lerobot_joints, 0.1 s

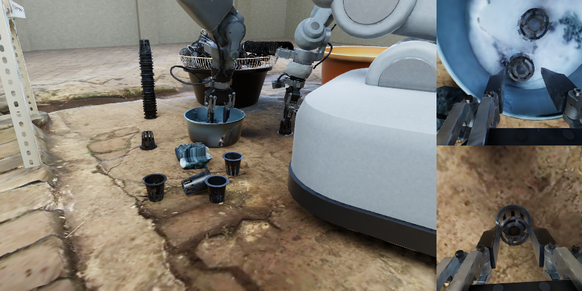R joints -32 31 -70 106 79 -23 35, 204 -224 47, 15 9 -98, 50 -87 0, 35. L joints 6 -68 80 -89 -115 25 -51, 345 1 74, 15 -8 -99, -50 -87 0, 44. Camera -176 809 402, 50 -78 -39, -84 -54 0
{"right_j1.pos": -31.9, "right_j2.pos": 31.1, "right_j3.pos": -70.0, "right_j4.pos": 106.2, "right_j5.pos": 78.8, "right_j6.pos": -22.8, "right_j7.pos": 34.8, "right_grip.pos": 35, "left_j1.pos": 6.5, "left_j2.pos": -68.3, "left_j3.pos": 80.5, "left_j4.pos": -88.6, "left_j5.pos": -114.5, "left_j6.pos": 25.3, "left_j7.pos": -50.7, "left_grip.pos": 43}

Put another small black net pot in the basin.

{"right_j1.pos": -29.9, "right_j2.pos": 29.4, "right_j3.pos": -68.7, "right_j4.pos": 110.9, "right_j5.pos": 81.6, "right_j6.pos": -26.2, "right_j7.pos": 37.4, "right_grip.pos": 26, "left_j1.pos": 3.5, "left_j2.pos": -65.0, "left_j3.pos": 78.1, "left_j4.pos": -91.9, "left_j5.pos": -118.3, "left_j6.pos": 26.0, "left_j7.pos": -52.9, "left_grip.pos": 43}
